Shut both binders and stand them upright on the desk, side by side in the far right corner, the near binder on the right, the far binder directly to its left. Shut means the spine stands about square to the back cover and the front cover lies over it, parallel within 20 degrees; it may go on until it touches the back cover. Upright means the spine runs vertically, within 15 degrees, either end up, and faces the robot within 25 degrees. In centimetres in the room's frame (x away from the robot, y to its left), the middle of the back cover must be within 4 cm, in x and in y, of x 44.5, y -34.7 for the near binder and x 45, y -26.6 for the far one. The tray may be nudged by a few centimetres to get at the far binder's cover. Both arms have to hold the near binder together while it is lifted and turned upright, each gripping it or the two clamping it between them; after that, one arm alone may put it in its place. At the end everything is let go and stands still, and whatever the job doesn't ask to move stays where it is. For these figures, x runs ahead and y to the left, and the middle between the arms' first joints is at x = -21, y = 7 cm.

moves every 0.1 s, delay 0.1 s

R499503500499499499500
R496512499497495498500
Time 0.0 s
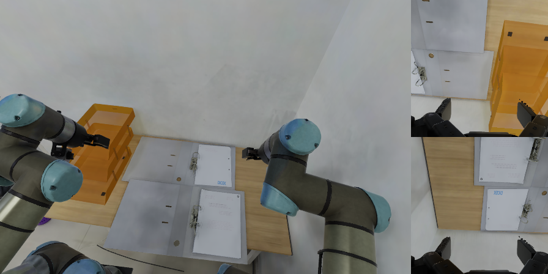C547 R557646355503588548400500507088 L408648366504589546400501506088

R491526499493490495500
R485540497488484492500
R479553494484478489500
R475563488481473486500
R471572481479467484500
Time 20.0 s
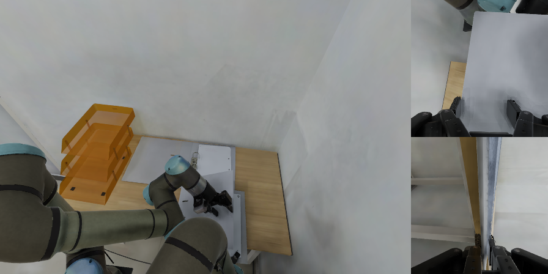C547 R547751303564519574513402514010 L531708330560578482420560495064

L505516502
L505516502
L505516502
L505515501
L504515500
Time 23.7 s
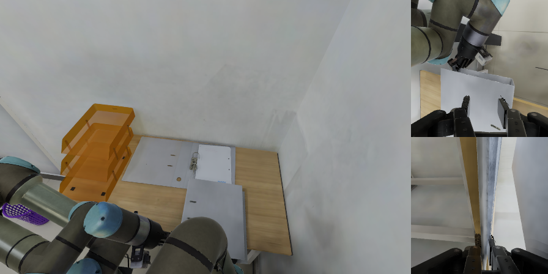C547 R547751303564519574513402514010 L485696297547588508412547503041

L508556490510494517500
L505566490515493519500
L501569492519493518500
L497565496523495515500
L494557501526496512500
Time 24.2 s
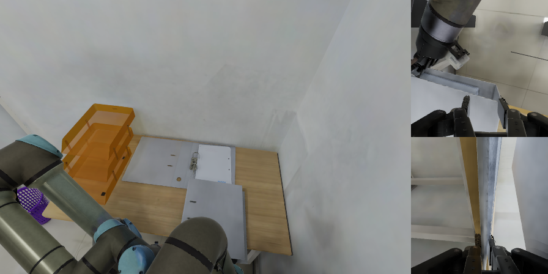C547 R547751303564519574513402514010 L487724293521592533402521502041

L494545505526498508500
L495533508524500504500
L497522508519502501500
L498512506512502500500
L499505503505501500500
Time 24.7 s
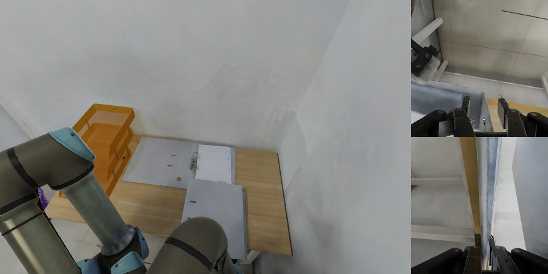C547 R547751303564519574513402514010 L486739295516577562401514508041

L499502501
hold
hold
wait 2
L500504504
L501508507
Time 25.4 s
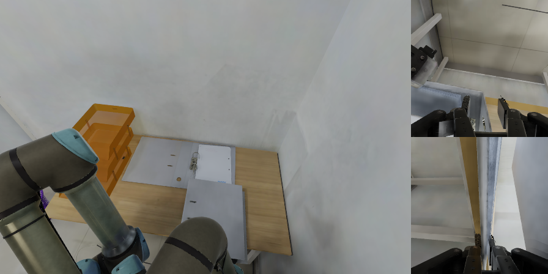C547 R547751303564519574513402514010 L485739296516576563401514508041

L501511511500500500495
L500511511500500500495
L500509509500500500495
L501507510
L501507512
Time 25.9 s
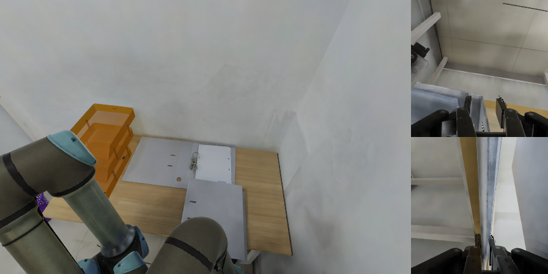C547 R547751303564519574513402514010 L486744300516576563401514508036

L501505510
L501504510501499500493
L501503512500500500493
L501503511500500500492
L500502507
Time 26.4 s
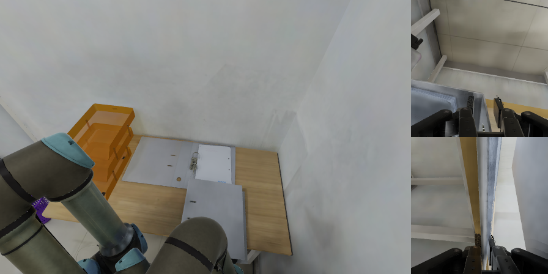C547 R547751303564519574513402514010 L486746305516576563401514508029

L502501501501500500471
L503500501500500500472
L503500500500500500473
L502500500500500500486
R498488508497500500490 L499487508497500500500
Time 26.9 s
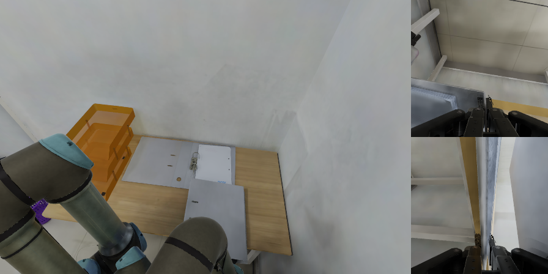C547 R548751303564519574513402514010 L487746306516576563401514508004

R497476516494500500490 L497476516493500500500
R495459526492500499490 L496457527488500500500
R495451529491500498490 L495450531487500501496
R494444532492499497491 L495442533486499501496
R495443531492499496493 L495442530487499501496
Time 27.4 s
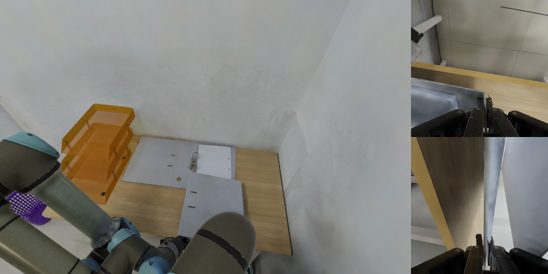C547 R546734314564527572511404526006 L485728317514585550401513506005

R495443532493497496495 L495442528487497500496
R495443534493495496500 L495443528488496500496
R494445537492493497500 L495444527488494500496
R494446538491492497500 L495445528487493500496
R494448542489491498495 L495448528486492500496
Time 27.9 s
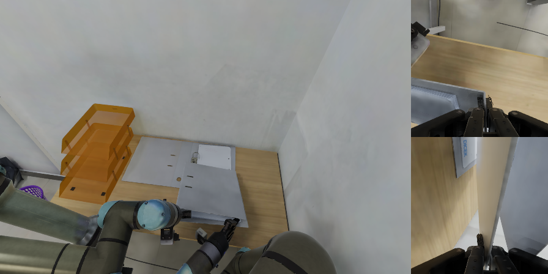C547 R543708330560532573503408538005 L483703329510594533401512496005

R494451544487491498495 L495450529485491499496
R495454548485490498495 L496453529484491500496
R495455549483489498495 L498454529483490500496
R498457550482487497495 L502456528483489499496
R499457549482487497495 L503457527483488499496
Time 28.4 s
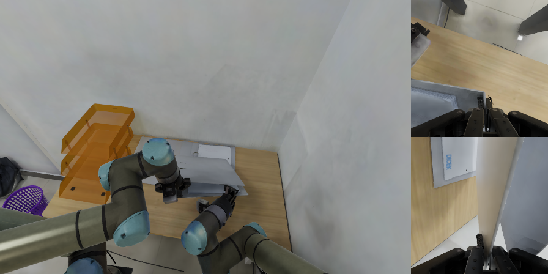C547 R541687351549549572492420559006 L481682342506599509403508478005

R501459549483486496495 L507459525482488498496
R502460548483486495495 L509460523482489498496
R503462546484485494495 L512463520483488496496
R504463544484485494495 L513463519483488495496
R504465541485484493495 L516466516484487494496
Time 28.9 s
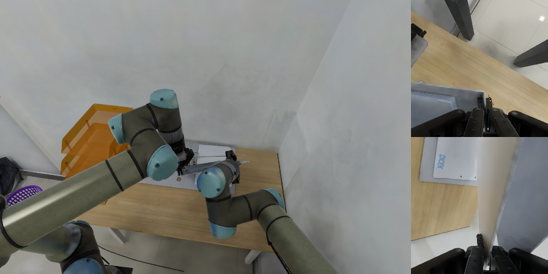C547 R543669373537564567471439574006 L486664352511598483409503458005

R505466540485485493495 L517467515484487493496
R505468538485484492495 L519470512485485492496
R504470536485484491495 L520471511486485491496
R504472533487484490495 L521474508487484491496
R503473532487484490495 L521475507487484490496
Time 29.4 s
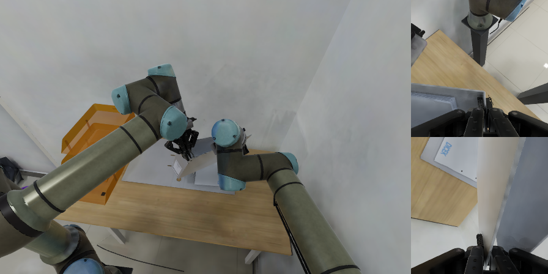C547 R545654390531575559446463576006 L494650357529589464421501439005

R502475530488484490495 L522477505487484489496
R501477528488484489495 L523478505488484488496
R500478525489484488495 L522480503490484488496
R498480523489483488495 L522481502490483487496
R495482520491484488495 L520483500492484487496
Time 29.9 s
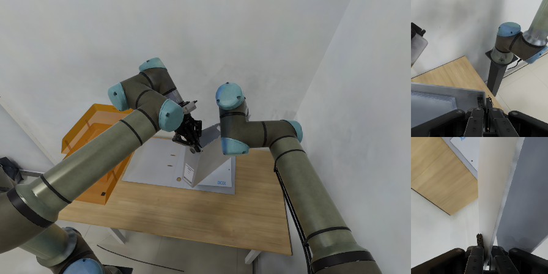C547 R546644402531580551424488564005 L505641358554574459440500420005

R494485517492485489495 L519485499492485488496
R495491510495490492496 L512491499495491492496
R497496505497494496496 L506494500497495496496
R498499501 L501498501
hold
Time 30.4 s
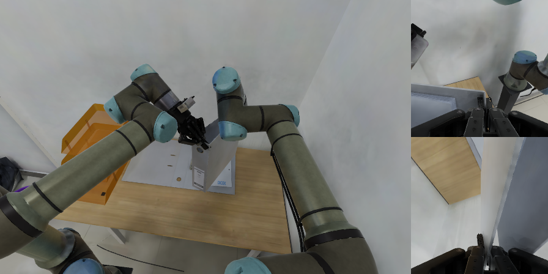C547 R545639407532580550415502553005 L510637358567564462452499413004

hold
hold
R499500500500500500516
R499500500500500500516
R499500500500500500516
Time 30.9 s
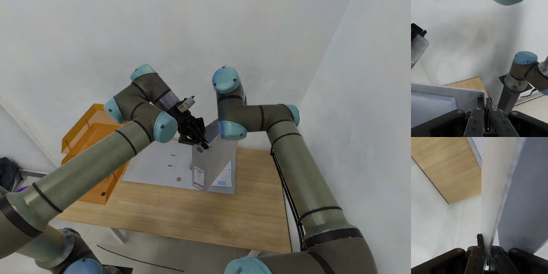C547 R545639407532580550415502553017 L510637358567564462452499412005

hold
L499499500501500500493
L500499500501500500493
L500499500501500500494
hold
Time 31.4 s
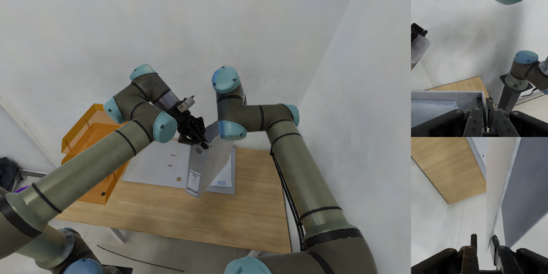C547 R545639407532580550415502553021 L510637358567565463452499412007

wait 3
R495488492
R490476484
R492460470500499501508
R499455462500498501508
R507452454500496501516
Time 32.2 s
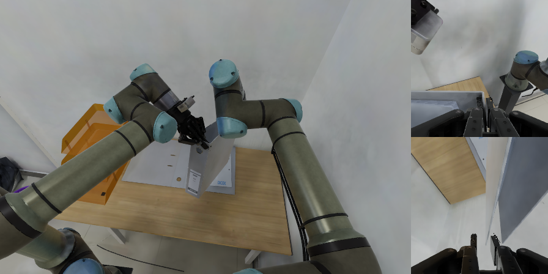C547 R543628398531581550414501552028 L510637358567565463452500412007

R511453453500495501509
R513454452500495502517
R513454452500496502508
R513454452500496501516
R513454452500496501509
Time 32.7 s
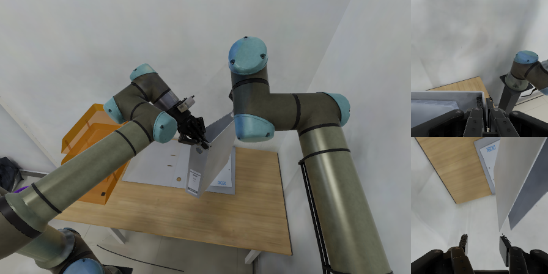C547 R548607376526582552411500546045 L510637358567565463452500412007

R512454452500495501517
R513454452500495502509
R512457455500495501515
R512460458500496501507
R507475473500498501507
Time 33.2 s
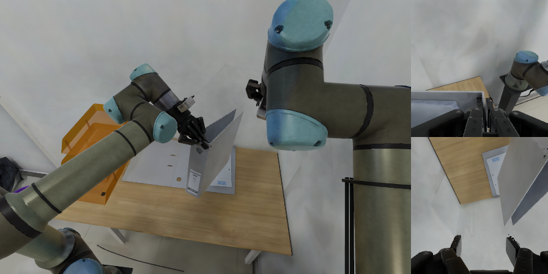C547 R553587355521582553408498539069 L510637358567565463452500412007

R503487487
R500498498
hold
hold
hold
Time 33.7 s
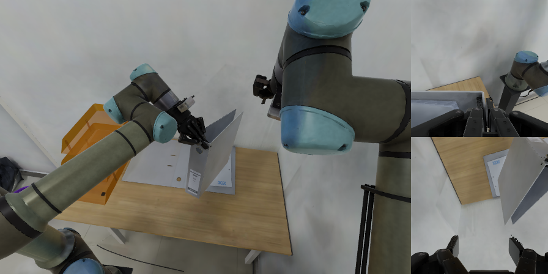C547 R554584352520582553408497539069 L510637358567565463452500412007

L505502503
L520508513501498502494
L543516526502496505493
L568524537504493507494
L589530542505490507493
L606535542506487505494
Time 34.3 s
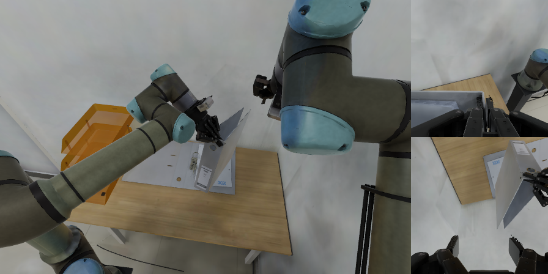C547 R554584352520582553408497539069 L532644369565571471459501409007

L618538537505485502494
L625540529505484499494
L623539518503483497494
L614536508502483495494
L598530500500485494494
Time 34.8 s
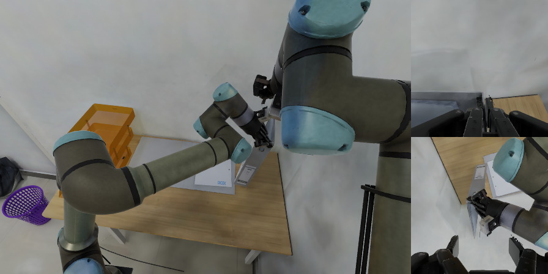C547 R554584352520582553408497539069 L586661380570571493483507402007

L575524495500489494494
L547516495499493496494
L520508498500497498494
L505502501
hold
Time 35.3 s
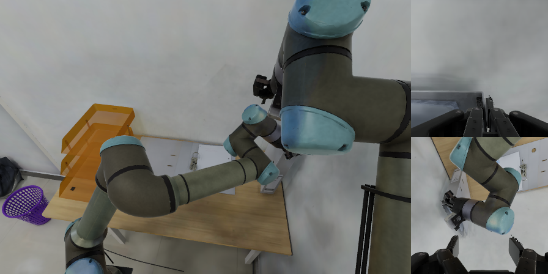C547 R554584352520582553408497539069 L607667378575566501494508400007

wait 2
L500502501
L500503500
L500504500
L500504500
L500504500
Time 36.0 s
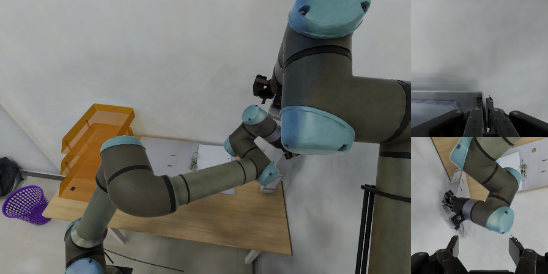C547 R554584352520582553408497539069 L607668379575566501494508400007

L500504500
L499505500
L499505500
L499506500
L500505500
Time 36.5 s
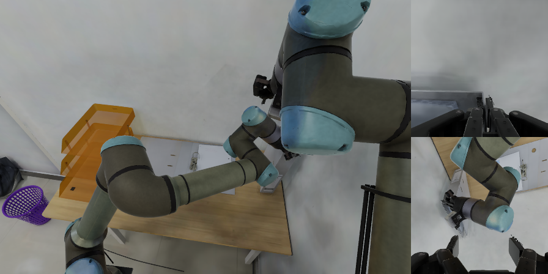C547 R554584352520582553408497539069 L607669378575566501494508400006

L500505500
L500505500
L499504500
L499504500
L499504500
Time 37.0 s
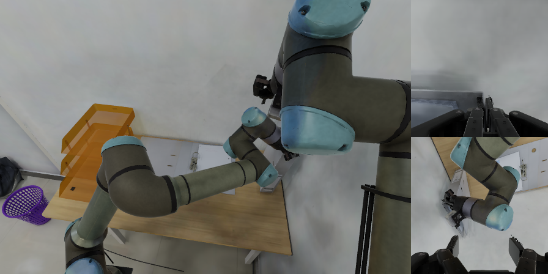C547 R554584352520582553408497539069 L607670379575566501494508400006

L500504500
L500505500
L500506500
L499506500
L499505500
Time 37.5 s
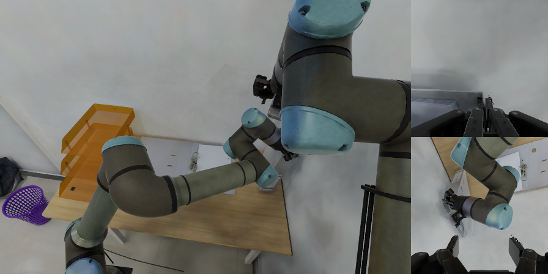C547 R554584352520582553408497539069 L607671379575566501494508400005

L499505500
L500505500
L500505500
L500506500
L499507500
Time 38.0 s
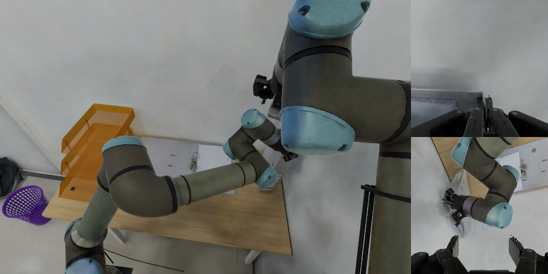C547 R554584352520582553408497539069 L607672379575566501494508401005

L499508500
L499509500
L500500500500500500495
hold
hold
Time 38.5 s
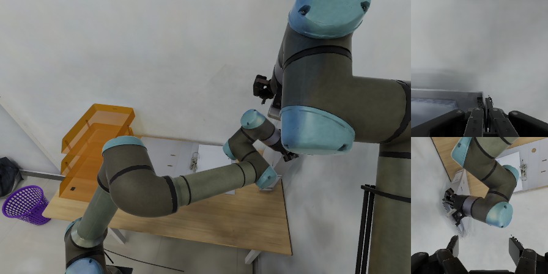C547 R554584352520582553408497539069 L607672379576565501494508401005

hold
L500501500500500500517
L500501500500500500517
L500500500500500500517
L500501500500500500508
hold
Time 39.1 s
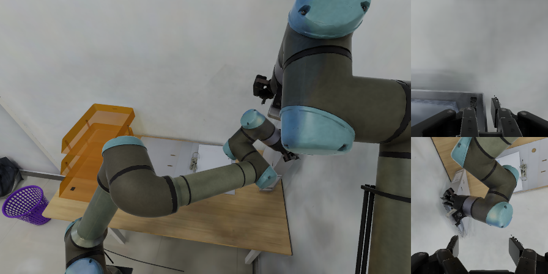C547 R554584352520582553408497539069 L607672379576565501494508401022

hold
hold
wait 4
L491488500
L482475501
L468458501
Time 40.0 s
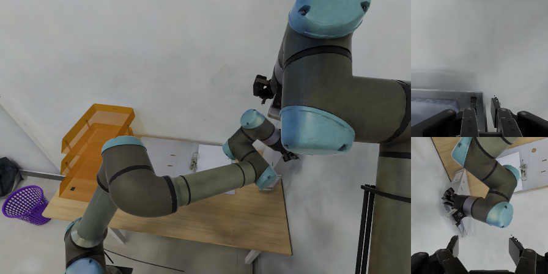C547 R554584352520582553408497539069 L604669379576566501494508401022

L462450502
L455448500500500500509
L453449499500500500509
L451451498500500500516
L451452499500500500507
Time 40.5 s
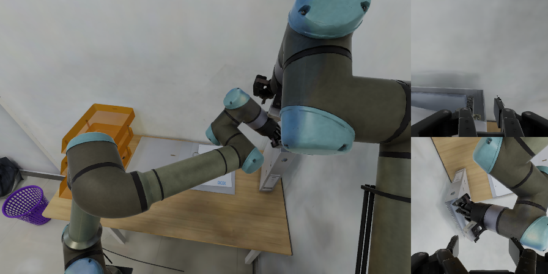C547 R554584352520582553408497539069 L585647379575566501494508401031

L463464499500500500509
L475475499
L490489499
L495494500
L499498499
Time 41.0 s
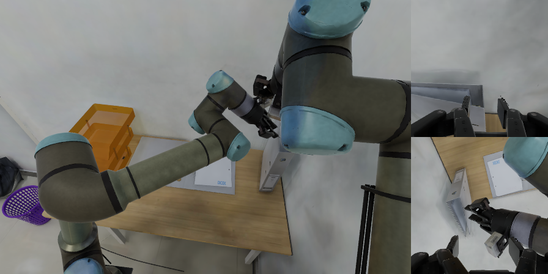C547 R554584352520582553408497539069 L575637379575566501494508401040

L499498499
L499498499
hold
hold
hold
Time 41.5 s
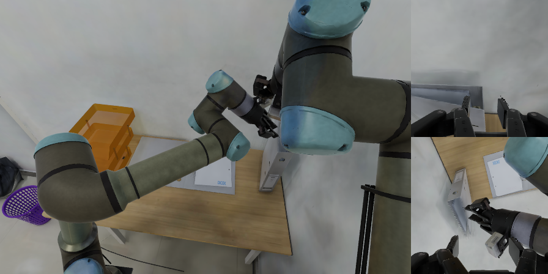C547 R554584352520582553408497539069 L574637379575566501494508401040

hold
L500504502
L498515506502498501500
L495531512505497503500
L490550517507494506500
L485561520510493508500
L478573523511492509500
L469581524514491511500
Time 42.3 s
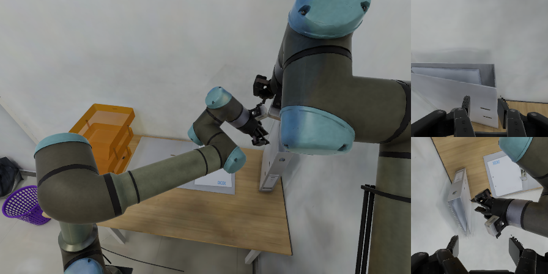C547 R554584352520582553408497539069 L569659387568571516502520402040

L458587524515490512500
L447590522516489514500
L436587519517489515500
L425582514518489516500
L414576509518489517500
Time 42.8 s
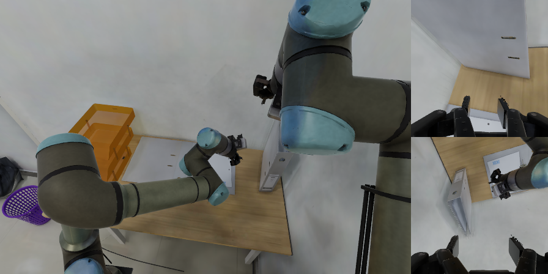C547 R554584352520582553408497539069 L544699397547576545510546412040

L404566504518489517500
L398554499518489517500
L393542495519489517500
L392530491518490517500
L392518487517490517500
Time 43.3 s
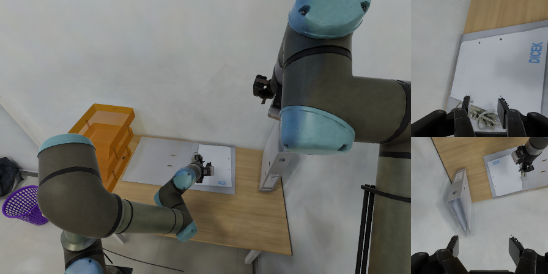C547 R554584352520582553408497539069 L497723397517567572508572431040

L397508484515491516500
L404499483514492514500
L414493484512493513500
L425489485511494511500
L439488486509495509500
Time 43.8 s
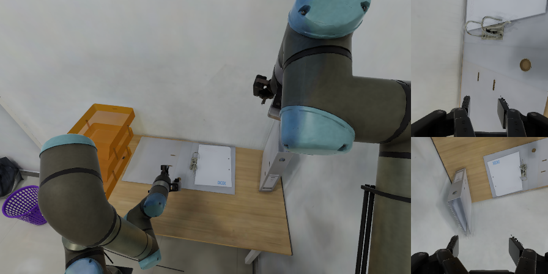C547 R554584352520582553408497539069 L454723391494551586498586449040

L455489489507496507500
L474493493504497504500
L489496497
L498499499
hold
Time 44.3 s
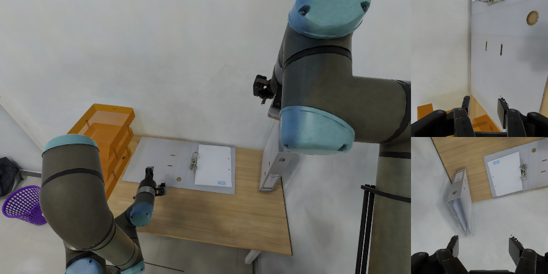C547 R554584352520582553408497539069 L442720388488544589495589455040

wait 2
R499503504
R495510514500501503500
R490520530500503507500
R484533546500504511500
R478545558499506514500
R472558567498507517500
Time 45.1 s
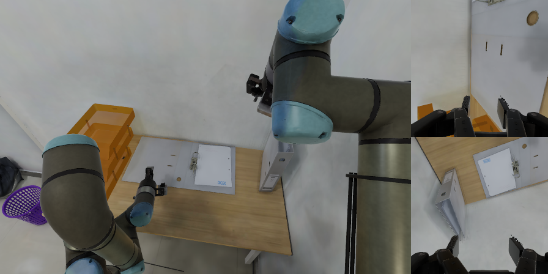C547 R549594367513584553411487543069 L442720388488544589495589455040

R465570572497510520500
R460582574496511522500
R454593571494512524500
R450603566492513525500
R445612556490514526500
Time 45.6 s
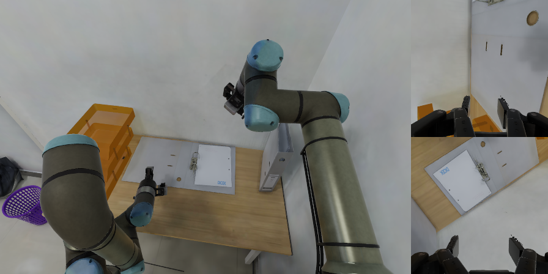C547 R531632400491588547429461559069 L442720388488544589495589455040

R442618545488516526500
R440621532486516526500
R440622519484516525500
R441620505483516524500
R444615492482516522500
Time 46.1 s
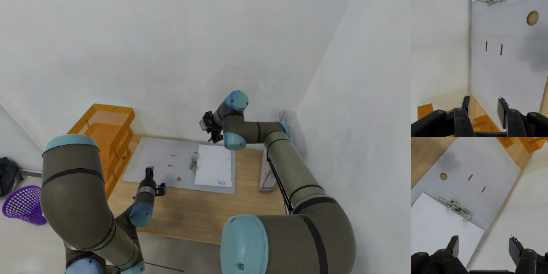C547 R505687414465587533465455582069 L442720388488544589495589455040

R447608480481516521500
R451600470480515519500
R456589464481514517500
R461577460482512515500
R468565460483511513500
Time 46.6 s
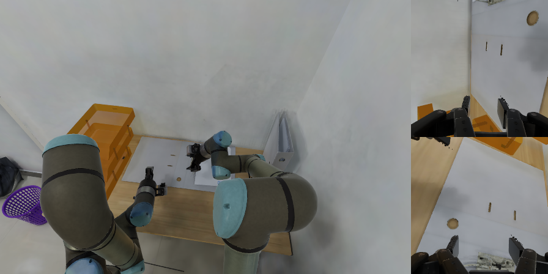C547 R483731402445581520498475597069 L442720388488544589495589455040

R473553461484509511500
R479541467487507508500
R485529474491505506500
R491518484494503503500
R496508492497501501500
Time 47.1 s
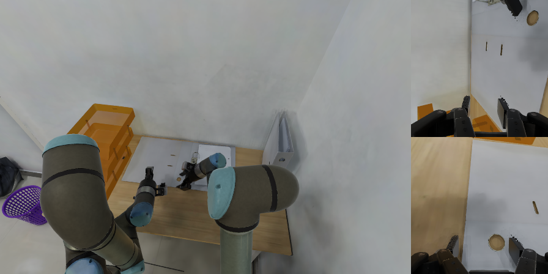C547 R474748388436576512511494599069 L442720388488544589495589455040

R498503497
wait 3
R500501500
R500502501
R500502502
R500502503
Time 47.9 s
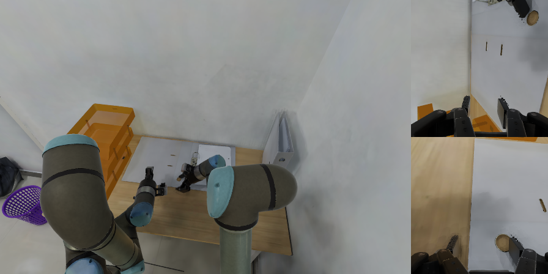C547 R474749388437577511511495599069 L442720388488544589495589455040

R500501503
R500501502
R500501502
R500502502
R500502503
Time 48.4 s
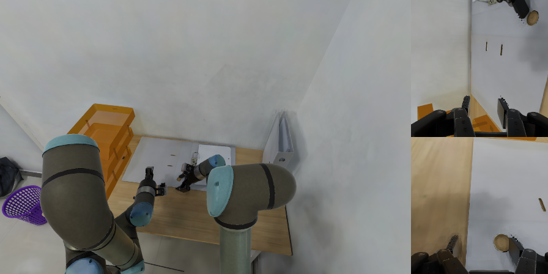C547 R474750389437577511511495599069 L442720388488544589495589455040

R500501502
R500501502
R500502501
R500503501
R500503500
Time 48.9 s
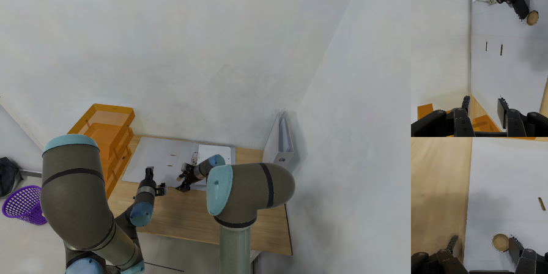C547 R474751389437577511511495599069 L442720388488544589495589455040

R501503500
R500500500
hold
R500499500
R500498500
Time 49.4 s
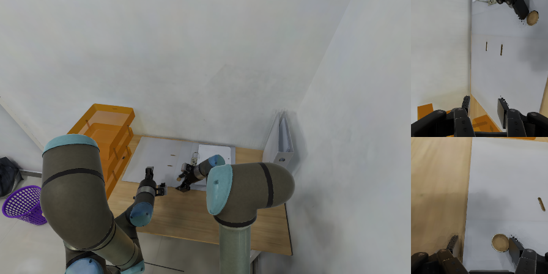C547 R473751389436576511510495599070 L442720388488544589495589455040

R500497500
R500497501
R500498501
hold
R500499501
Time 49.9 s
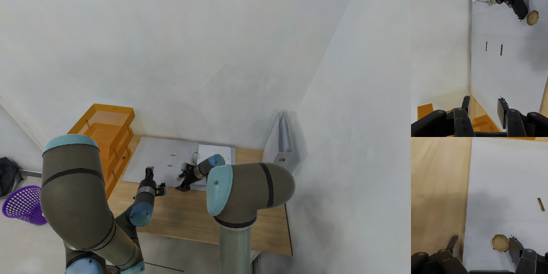C547 R473750390437577511510495599070 L442720388488544589495589455040

R500499502
R500500503
R500500502
R500501502
R500501502
R501501503
R501502503
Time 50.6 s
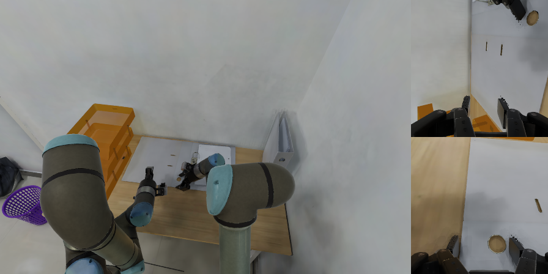C547 R473750391437577511510495599070 L442720388488544589495589455040

R501502503
R500502503
R500501502
R501501502
R501502502
